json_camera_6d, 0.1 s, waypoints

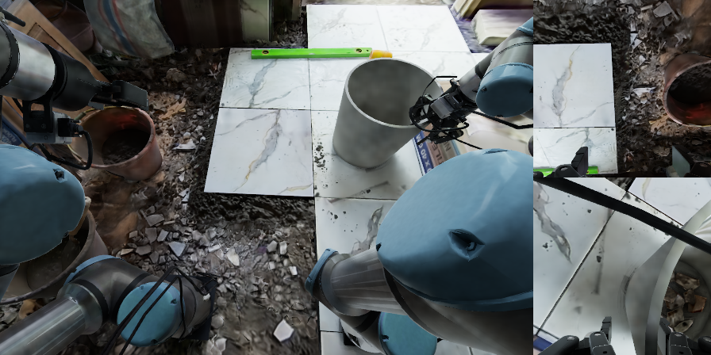R 434 -125 659, -13 38 91, -45 -84 29, 48. L -282 -144 451, 5 -7 100, -100 -4 5, 87. Camera 770, -2 -43 -90
{"right": {"position": [0.434, -0.125, 0.659], "rotation": [-0.884, 0.375, -0.281, -0.450, -0.844, 0.292], "gripper": 0.048}, "left": {"position": [-0.282, -0.144, 0.451], "rotation": [-0.035, 0.997, 0.073, -0.998, -0.038, 0.052], "gripper": 0.087}}

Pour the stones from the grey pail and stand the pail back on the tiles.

{"right": {"position": [0.434, -0.123, 0.664], "rotation": [-0.882, 0.376, -0.284, -0.453, -0.842, 0.293], "gripper": 0.048}, "left": {"position": [-0.282, -0.144, 0.451], "rotation": [-0.035, 0.997, 0.074, -0.998, -0.038, 0.052], "gripper": 0.087}}
